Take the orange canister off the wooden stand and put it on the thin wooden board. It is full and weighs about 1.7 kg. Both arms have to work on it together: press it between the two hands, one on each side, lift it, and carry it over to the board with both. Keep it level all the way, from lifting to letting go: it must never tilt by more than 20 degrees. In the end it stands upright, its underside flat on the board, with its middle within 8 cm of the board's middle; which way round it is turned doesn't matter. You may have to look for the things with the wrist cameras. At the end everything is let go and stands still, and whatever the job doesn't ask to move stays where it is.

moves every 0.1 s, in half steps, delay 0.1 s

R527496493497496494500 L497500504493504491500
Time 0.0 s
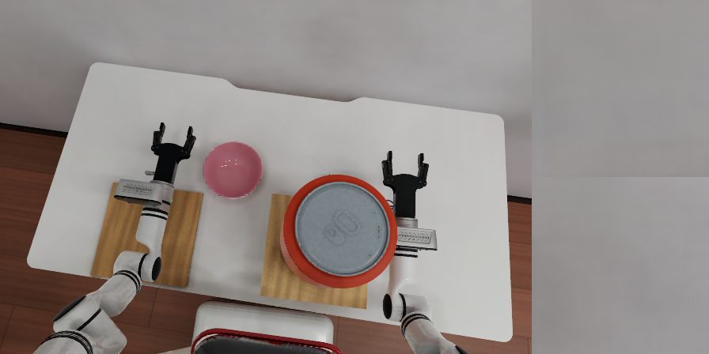C573 R581697324510492599599493490062e574657217 L447705344514504599599499486062e429656235

R557490485493494489500 L493502509488508481500
R568492482493496489500 L485502508488510481500
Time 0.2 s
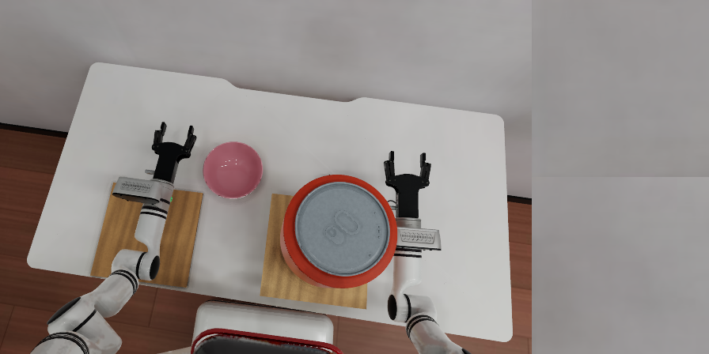C573 R584696324508493599599491492062e578656215 L447705345516507598599493484062e427655234

R560490481493494489500 L489502505484510484500
R560490481490492487500 L491502507482512482500
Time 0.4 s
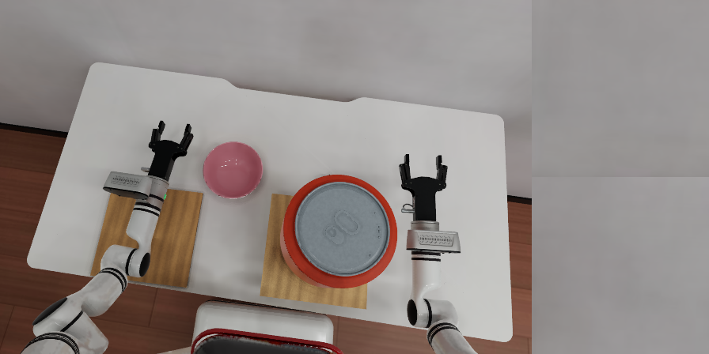C573 R591695322506495600599487493062e585654211 L446705346520510597597485481062e422654234

R558492481491494489500 L491500505486510482500
R554492481490492487500 L491502505482510486500
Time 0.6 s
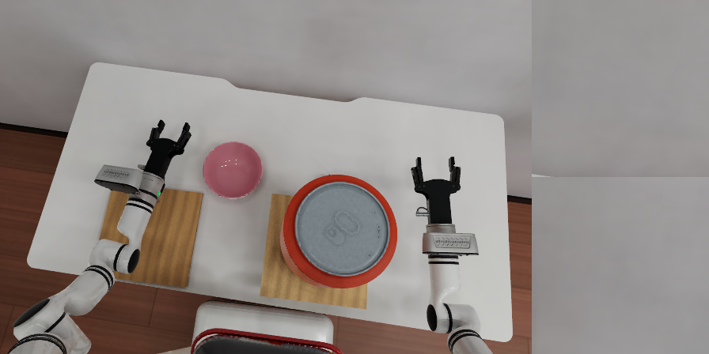C573 R597694320504498600598482496062e591651209 L445705347525515596595477479062e416652234

R558490479488490483500 L497500504478512483500
R546494482490494487500 L494498503484508488500
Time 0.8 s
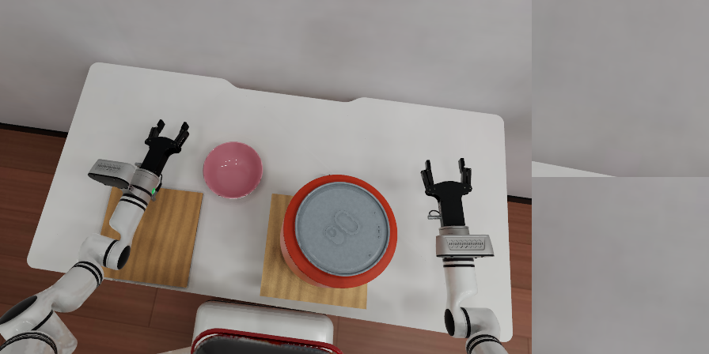C573 R603693318500502600597478500062e596647207 L445705347529520594592469477062e412649235

R538494481488494487500 L498500500483508490500
R540492477484492484500 L504498500476510483500
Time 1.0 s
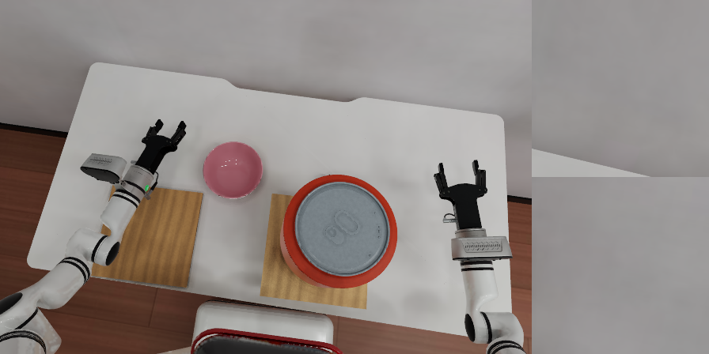C573 R607692316498506600596472504062e602642204 L444706347534525591589461477062e406645237

R549488474479492480500 L502494498474510483500
R533490474477492481500 L507494491472508485500
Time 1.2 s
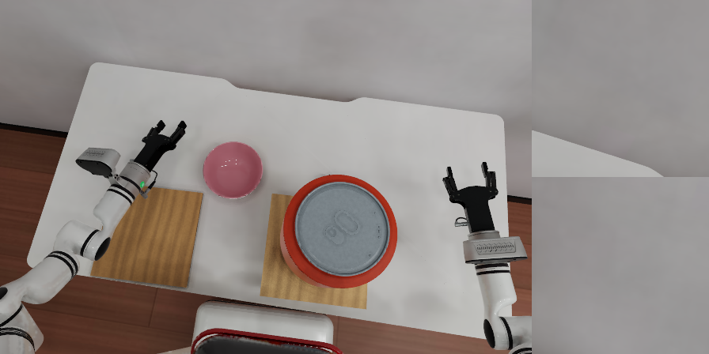C573 R612691314497511599594467507062e606638202 L444705347538530588586454479062e403642239

R519490474477492479500 L514494484470506486500
R511490474475492479500 L518492482468506488500
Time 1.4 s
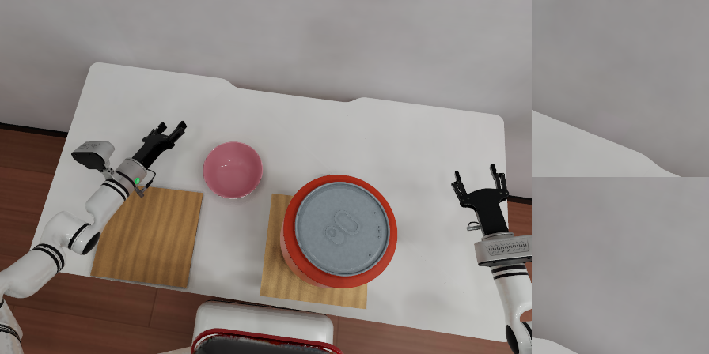C573 R615690312495520598591461513062e611631199 L445705346542536583583447482062e399636241

R499488476474490481500 L523490477469504490500
R491488475474490481500 L525488473469502492500
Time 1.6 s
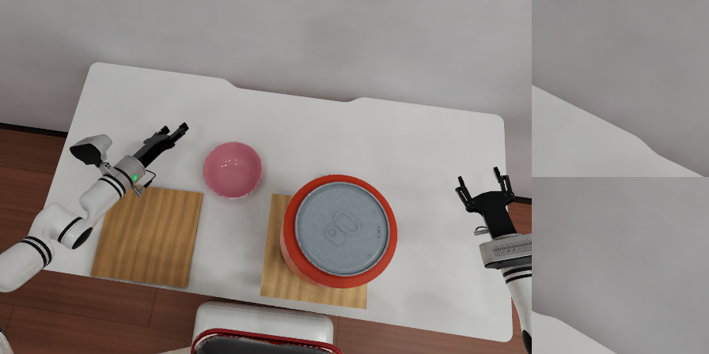C573 R616689309493529596588456519062e615624196 L447705344545544578580441488062e395630243

R477490475472492481500 L530488466467498490500
R469490476470492484500 L532486464465496492500
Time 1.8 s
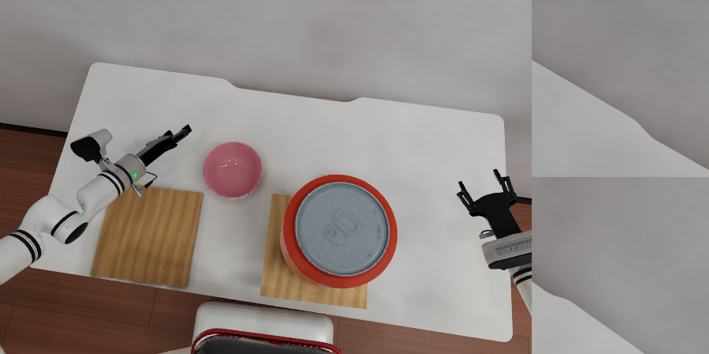C573 R614688307493539592583452527062e618617194 L450704341546551573577437495062e393625245

R457488475470490486500 L537482459465494492500
R454488473470490484500 L541480457467492494500
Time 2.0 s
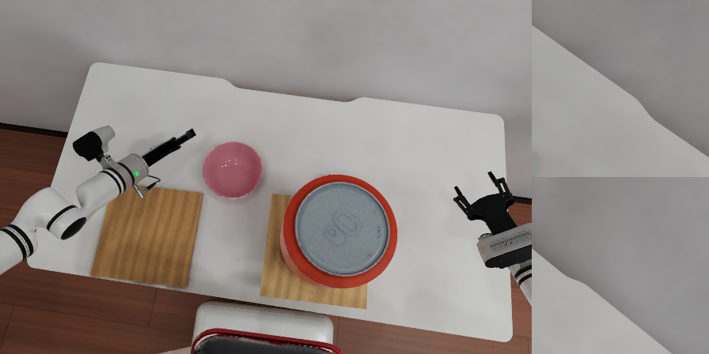C573 R611687304493549587579450535062e619611191 L453703337546559566576435505062e391621246

R446490474470490488460 L542480451465488494460e497522474
R445488475471488489460 L542482447465486492460
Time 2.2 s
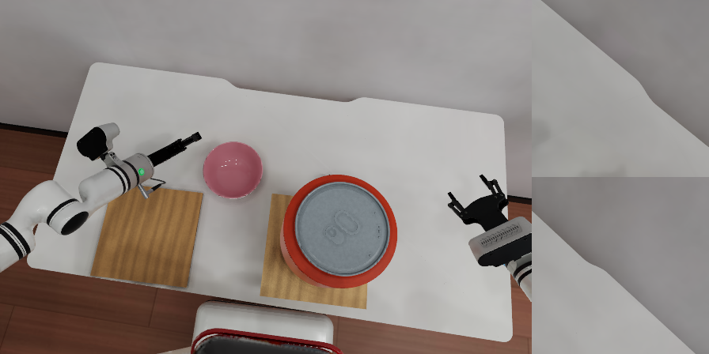C573 R606686301492559581575450543056e619609189 L457701332545566560574434516057e390621244

R442490473471486489460 L546478446467486494460
R441488475471484489469e511466539 L546480446467486496468
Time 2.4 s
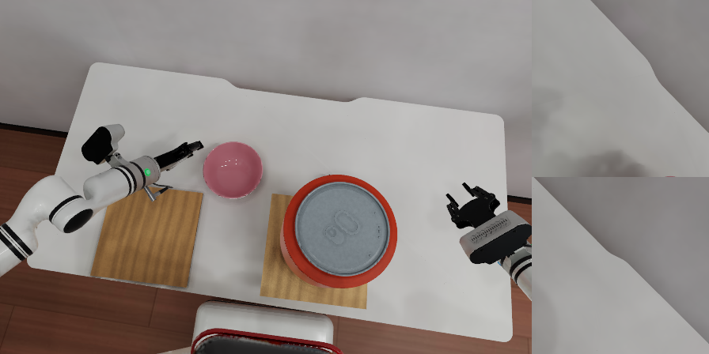C573 R600685299491567574572453551024e619607190 L461699326544572554570435529026e390622243

R441490475473484493481 L550474448467486496480
R443490475475482495500 L548474446469484494493
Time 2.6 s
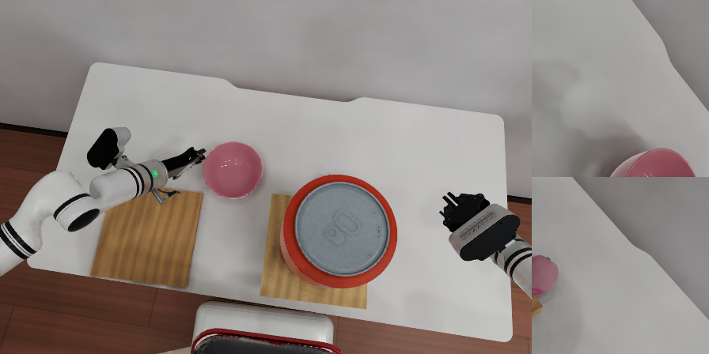C573 R594684296490575566567457560002e621603194 L465697321542577547567438542003e392622245

R466494482484488498500 L532482466481492496500
R468494482486488500500 L530484466481490496500
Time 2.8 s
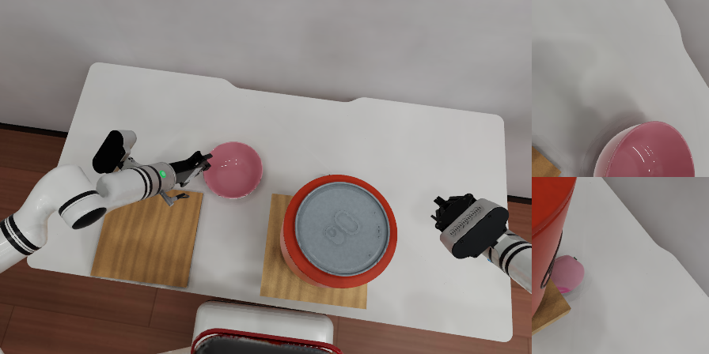C573 R589683294487579559563461567000e621599199 L469695316541581542563442551000e393621248

R460496473480484500500 L537478455473482495500
R472496483486488502500e499468528 L532482466483492496500
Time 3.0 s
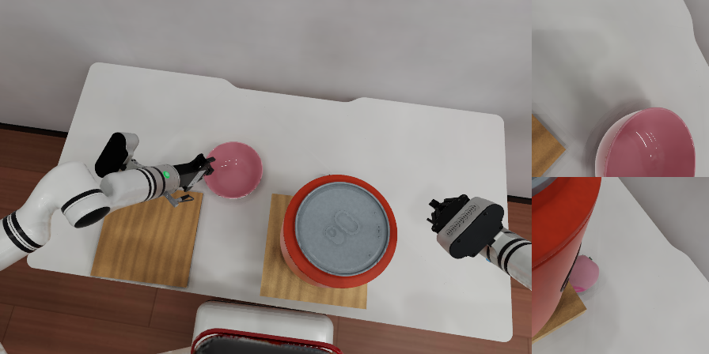C573 R585683292484583554560465572000e622597202 L472694312540584537559445560000e394621251

R478496483488486503500 L530480466483490496500
R470496471484480504500 L533480454473480493500
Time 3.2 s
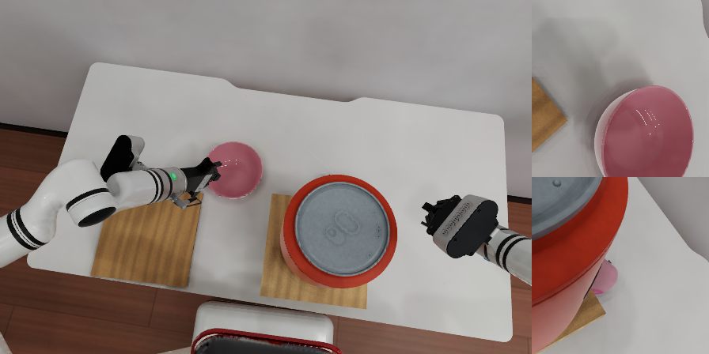C573 R582682290481585549556469577000e621593205 L475692309540585533555448565000e396620253

R466492470483476508500 L548470446471482491500
R472492469483474510500 L542470447473480491500
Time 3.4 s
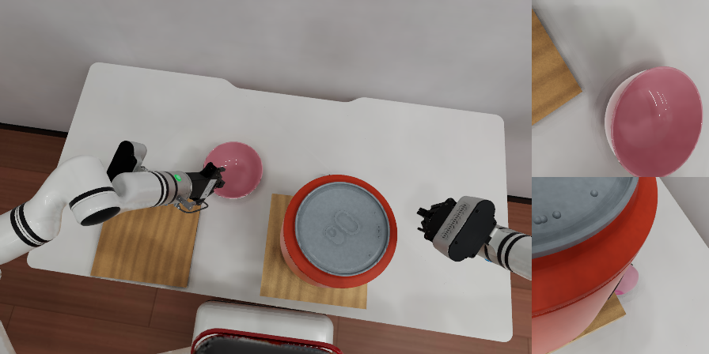C573 R578682287475587542549474583000e621592206 L478690303540587527548454575000e398620256

R478490470486474514500 L540470447475480491500
R480490470490472515500 L538472447474480489500
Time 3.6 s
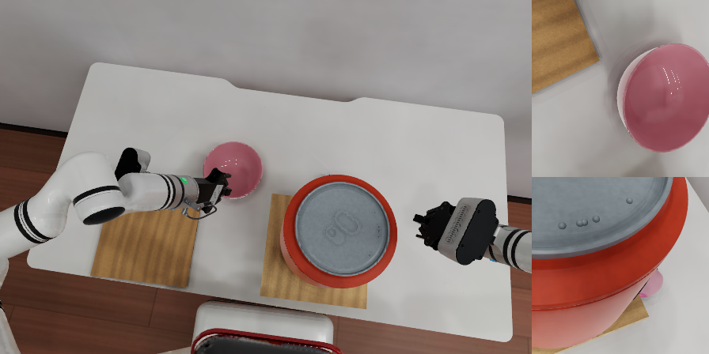C573 R576681283468588534541480589000e621592207 L482687298541589522540461583000e400619258

R490494483493486511500 L524482469485488494500
R494496483495486509500 L521484473487490495500
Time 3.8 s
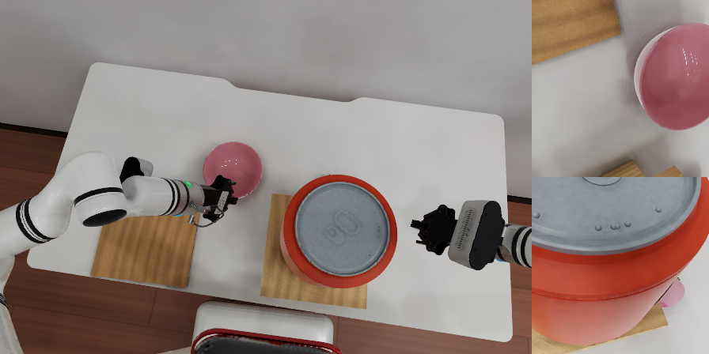C573 R574680280460588528533486593000e621595208 L486684293543589517532467589000e402619260

R491494479497478510500 L521482471485486494500
R494494481495482511500 L524480469485488492500
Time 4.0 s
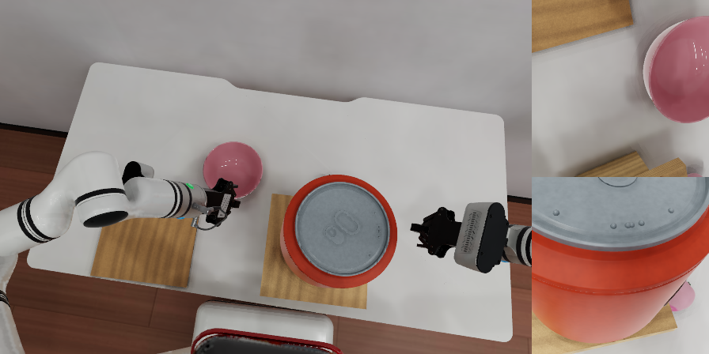C573 R573680279457587525527487595000e621596208 L487683291543589515528471591000e402619261

R497496490497492506500 L514488482491492495500
R497496492499492506500 L510490485494494497500
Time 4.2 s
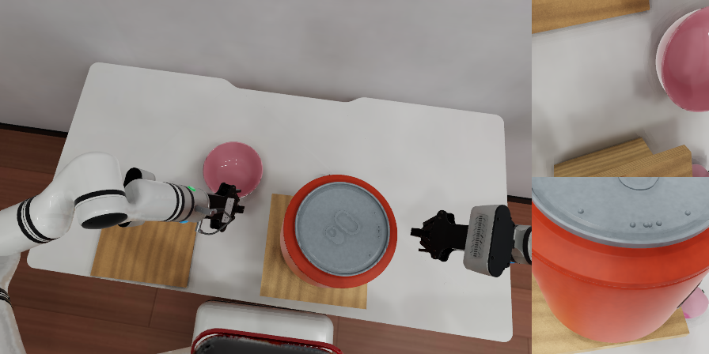C573 R573679277453586521523489597000e621597209 L489682288545588513523475594000e403619261

R495496491499488506500 L510490483491494495500
R497496490498490504500 L512490482493494495500
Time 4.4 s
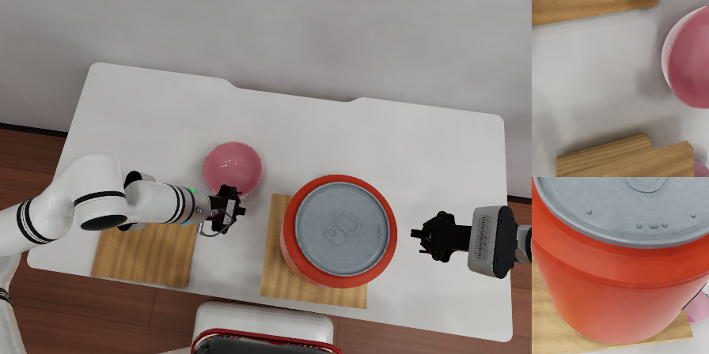C573 R573679276451585519519489598000e621598209 L490681287546588512521477595000e403619261

R497496492498490504500 L510492487494494497500
R497498492498492504500 L508494487494494497500
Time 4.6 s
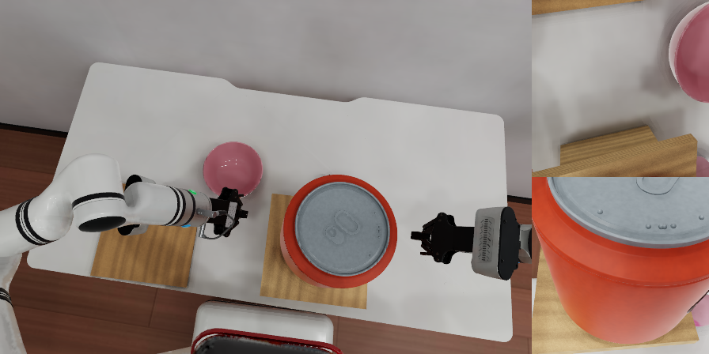C573 R573679275449584517516490598000e621599210 L491680285547588511518479596000e403619261

R497498494498492504500 L509492489496494497500
R497496492500492504500 L508494487496494497500
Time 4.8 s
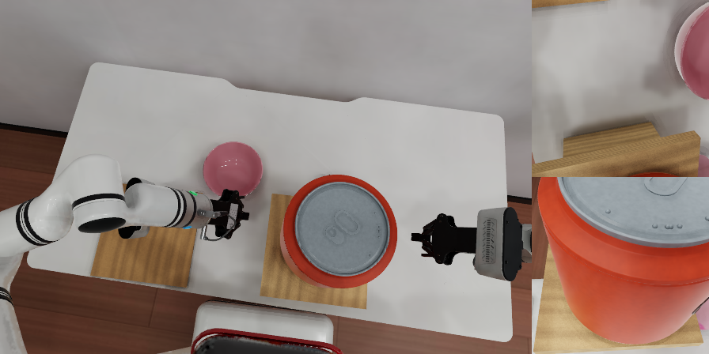C573 R573679274447584515513491599000e621600211 L492679284547587510516481597000e403620261

R497498494500494504500 L507496489496496498500
R498500496 L503498496
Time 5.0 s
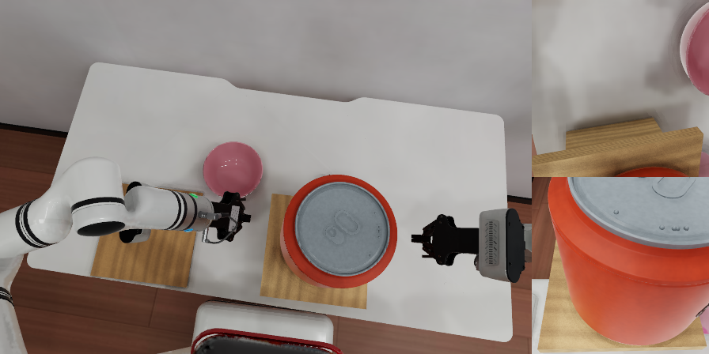C573 R572678273446583513510490599000e621600211 L493679283548587510513482597000e404620261

hold
hold
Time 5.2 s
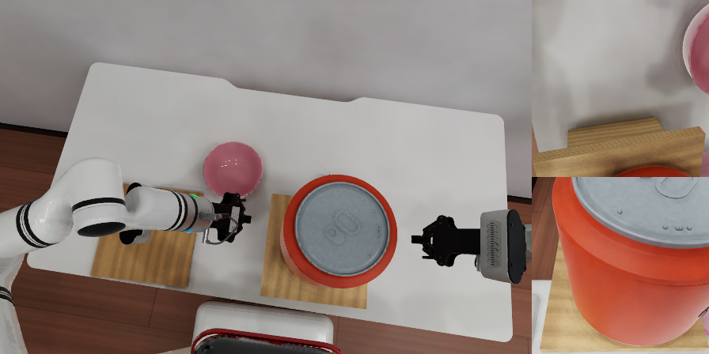C573 R572678273446583513509491599000e621600211 L493679282548587509513483598000e404620262

hold
R488496499 L524496495
R474494501 L551494492
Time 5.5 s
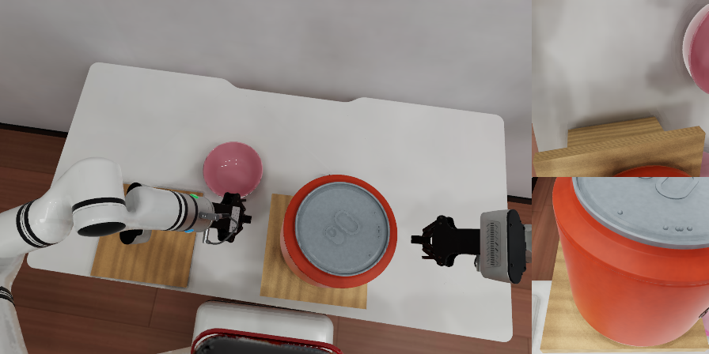C573 R572678273445583513510491599000e621600211 L493678282548587509513483598000e405620262

R460494503 L569494490
R456494503 L573494489
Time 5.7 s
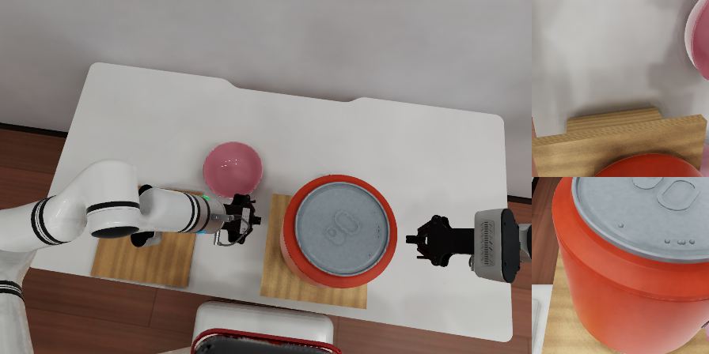C573 R569678273445582513510491599000e621600211 L499678281548587509512483598000e410620266

R462496501 L559494491
R466496504 L546494494
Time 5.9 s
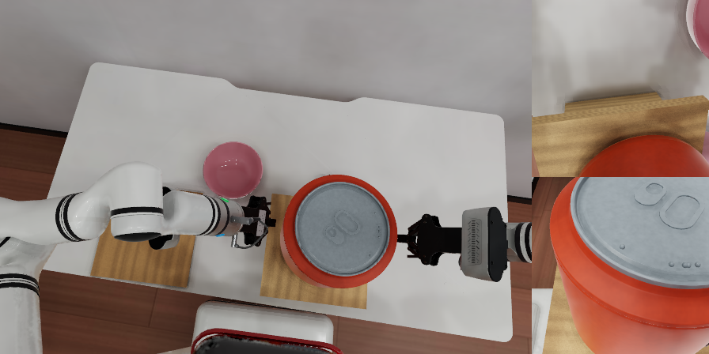C573 R564677273445582513510491599000e621600212 L506677280548587509512483598000e416620269

R474494503 L532494498
R476490503 L532490496
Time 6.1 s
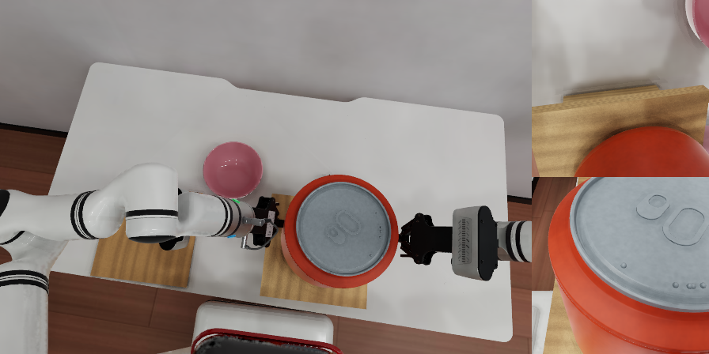C573 R562677274446583513510491599000e621600213 L509677280546588509513483598000e420620272

R472486501 L534484494499502494500
R468484502 L535480492499502492500
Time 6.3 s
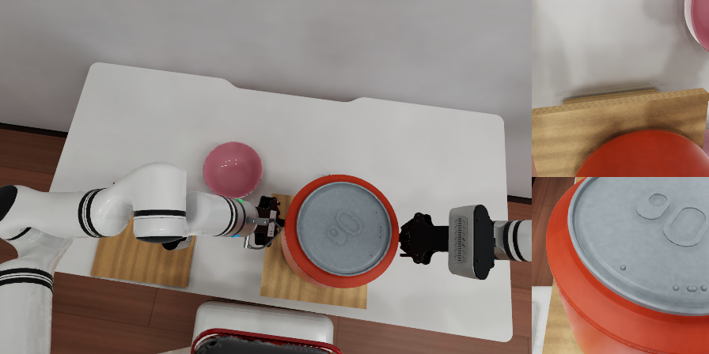C573 R562677274448584513510491599000e621599214 L509677281544589510513483598000e422619272

R466478502501498506500 L533476492501502490500
R466472502501498508500 L533470492501504488500
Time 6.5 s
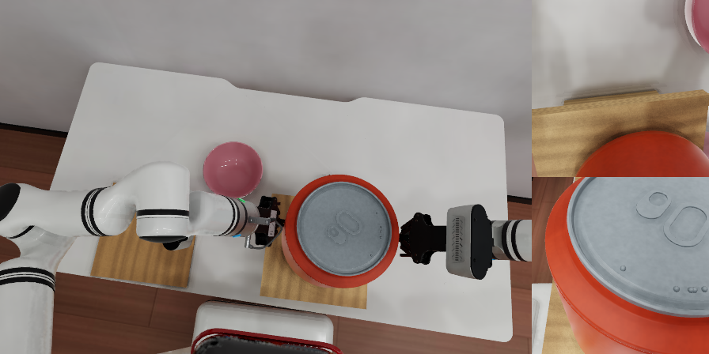C573 R562677274449585513510492599000e621598214 L509677280543590510512484598000e423619273

R468464504503498510500 L534462494501504488500
R468458504503498510500 L534456498501504488500
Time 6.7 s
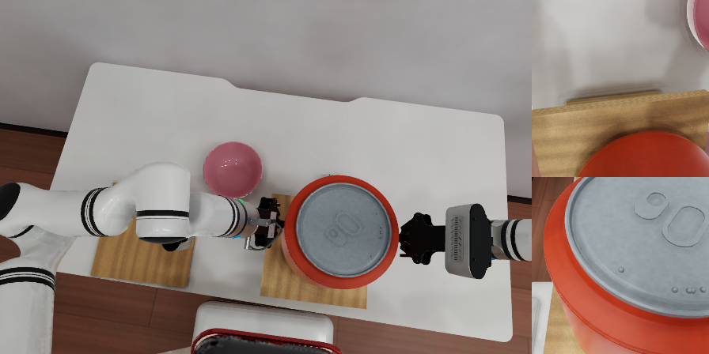C573 R562676274449585512510492599000e620598214 L509677280543590509513484598000e423618273

R466450504503498510500 L534450502503502488500
R464446502501498510500 L534448500503502488500
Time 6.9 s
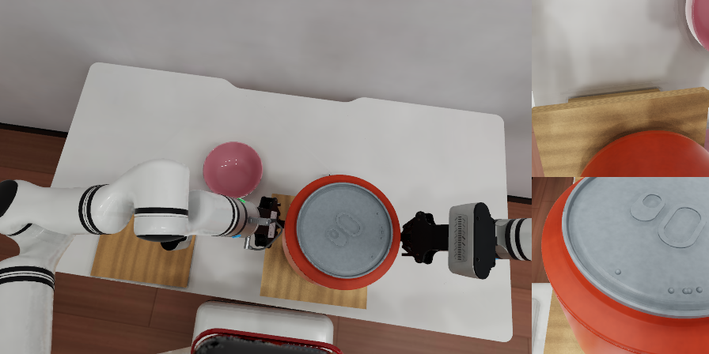C573 R562674274449585513510491599000e621596214 L509675280543590508513485598000e423617274

R464446504503498510500 L536448500503502488500
R464450504503498510500 L538448499503502488500
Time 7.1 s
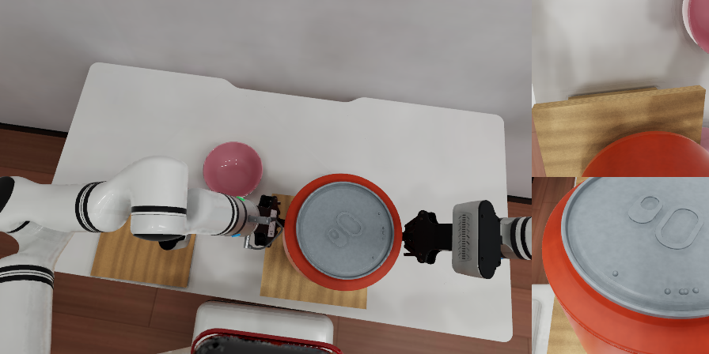C573 R562670274450585512510492599000e620594214 L509672280543590509513484598000e424615275

R464456504501498510500 L538454499502504486500
R462462505501496512500 L538458499502504486500
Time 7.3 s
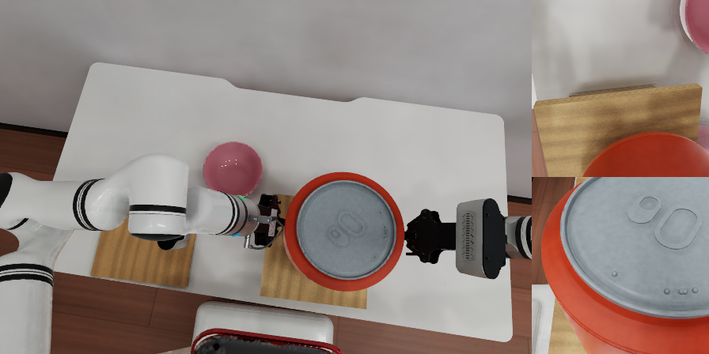C573 R562668274450586512510492599000e620593214 L509670280542590509513484598000e425613275

R464468504503498512500 L538464499500502486500
R465472506503498512500 L538468499502502486500
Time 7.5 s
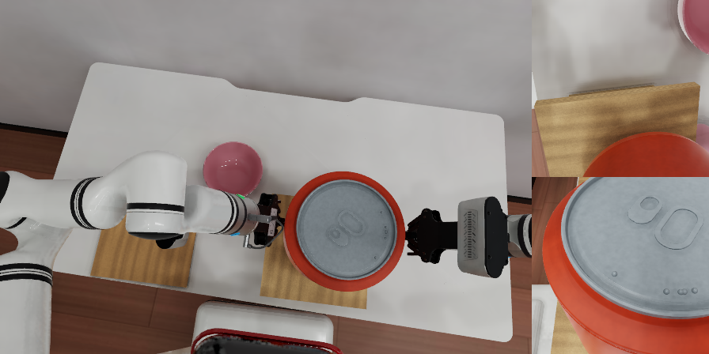C573 R562667274450586512510492599000e620592214 L509669280542590508513485598000e425612275

R462476505503498512500 L536472500502502486500
R462478505503498512500 L536472500502502486500
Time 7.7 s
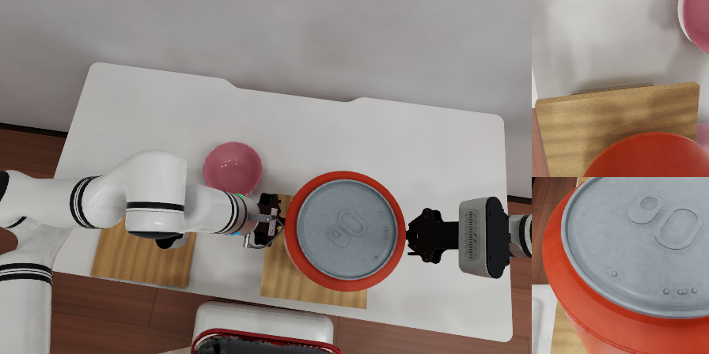C573 R562666274450586512510492599000e620592214 L509668280542590509513484598000e425612276

R462478505503498512500 L536474500502502486500
R464478504503498512500 L538474499502502486500
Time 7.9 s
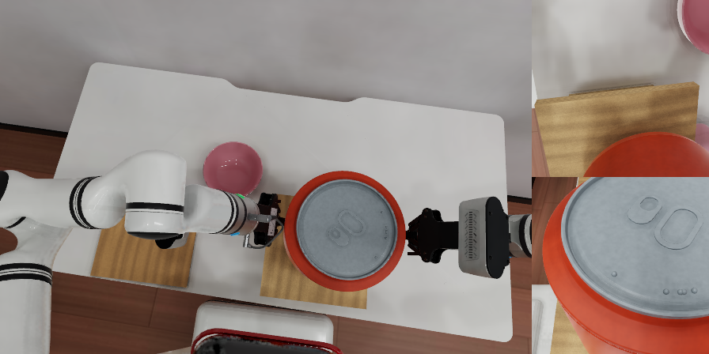C573 R561666274450586512510492599000e620592214 L508668280542590509513484598000e425612276

R464478504503498512500 L538474499500502486500
R465478506503498512500 L538474499500502486500
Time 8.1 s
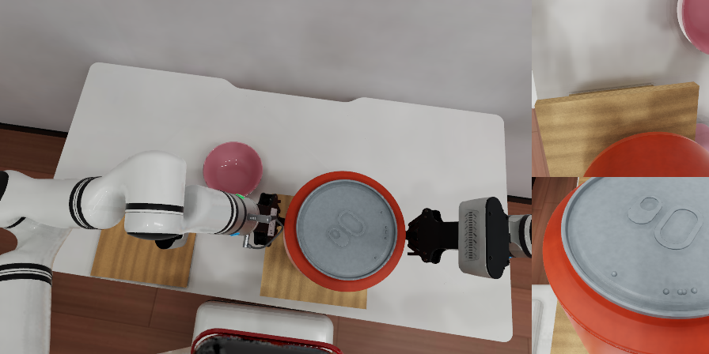C573 R561666274450586512510492599000e620592214 L508668280542590509513484598000e425612276

R465478506503498512500 L538472499502502486500
R465478506503500512500 L538472499502502486500
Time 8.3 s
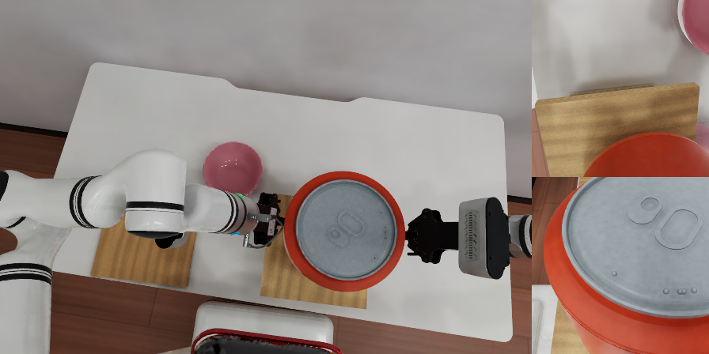C573 R561666274450586512509492599000e620592214 L508669280542590509513485598000e425612276

R465478506501500512500 L538472499502502486500
R465478506501498512500 L538472499502502486500
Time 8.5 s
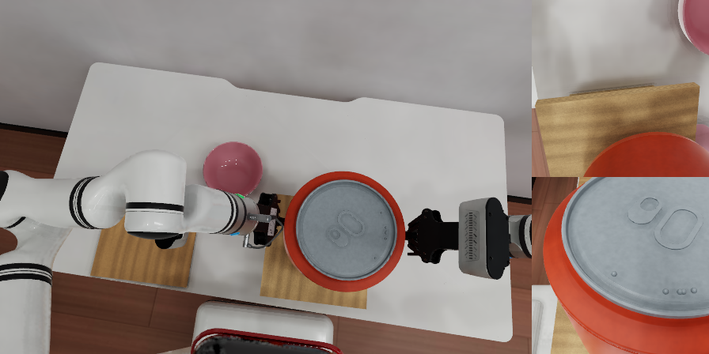C573 R561666274450586512510492599000e620592214 L508669280542590509513485598000e425612276

R465478506503498510500 L538472499502504486500
R464478502503498510500 L538472499502504486500
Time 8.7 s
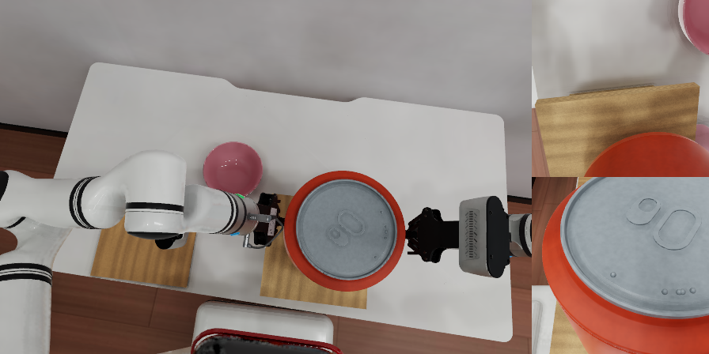C573 R561666274450586512510492599000e620592214 L508669280542590509513484598000e425612276

R464478504503498510500 L540472499502502486500
R466480506503498512500 L540472499502502486500
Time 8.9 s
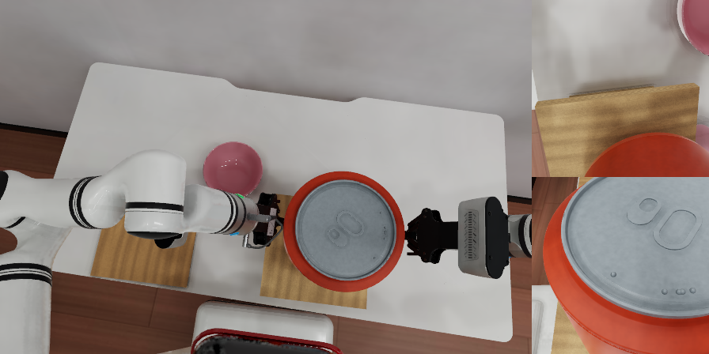C573 R561666274450586512510492599000e620592214 L508669280542590509513484598000e425612276

R463480507503498512500 L536472500502502486500
R457478507503500512500 L530472498502502486500
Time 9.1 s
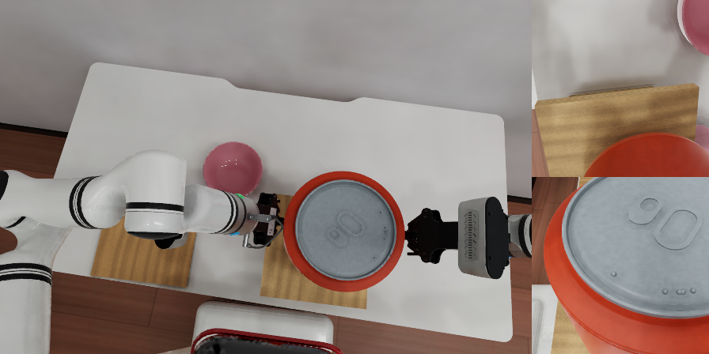C573 R561666274450586512509492599000e620592214 L508668280542590509513484598000e424612276

R442478507503500512500 L516472500502502486500
R433478508503498510500 L506472501500502486500
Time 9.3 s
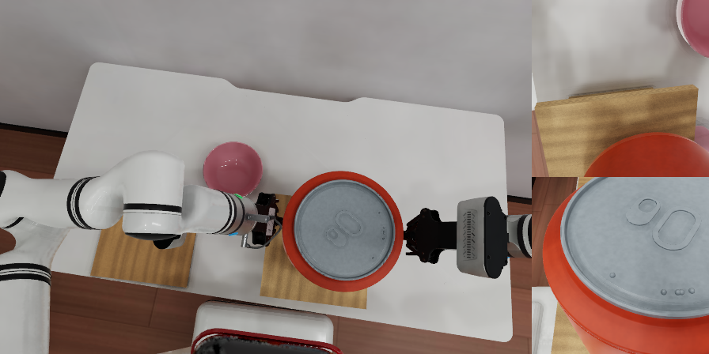C573 R560666274450585512510492599000e620592215 L507668280542590509513484598000e423612275

R421478510503496510500 L492472503500502486500
R411478511503496512500 L482472504502502484500
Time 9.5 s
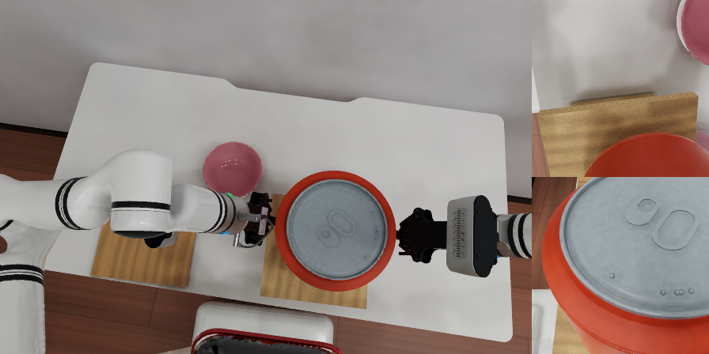C573 R556666274450586512511492599000e620592216 L503668280542590509513484598000e420612274

R400478510505496511500 L470472504502502484500
R397478511505498509500 L468472504500502486500
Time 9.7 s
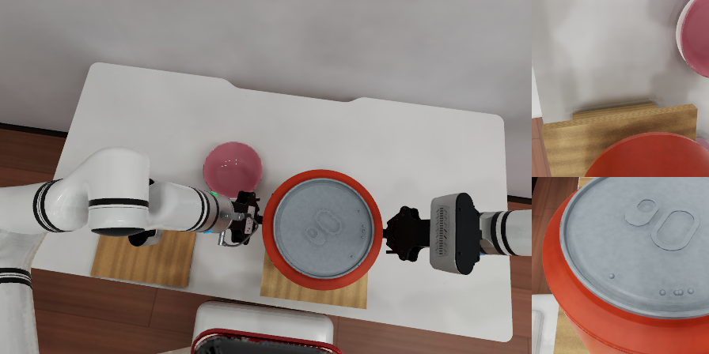C573 R550666274449585512510493599000e619592219 L497668280542590509514484598000e414612271

R395476511505498509500 L468472506500500486500
R393476513505496511500 L466472506502500486500
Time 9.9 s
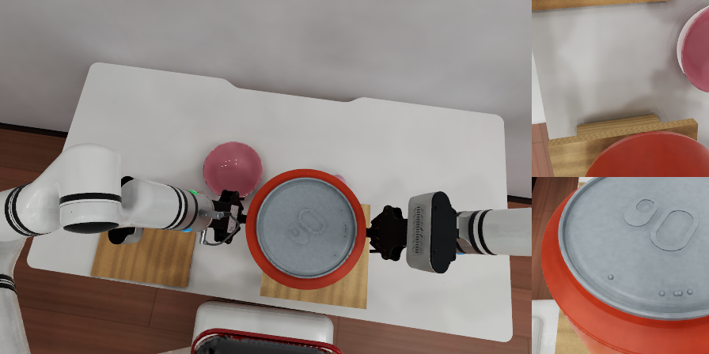C573 R543666275450586512511493599000e618592224 L490668281542590508514484598000e407612267

R393476513505496511500 L465474506502500486500
R393476513505496511500 L466474506500500486500
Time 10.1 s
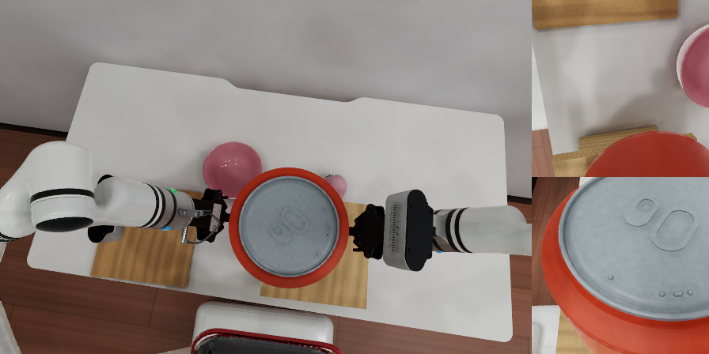C573 R536666275450586511511493599000e616592229 L483667281542590508515484598000e401611262

R395476513505496511500 L466474506500500486500
R391476513505498511500 L467476508500498486500
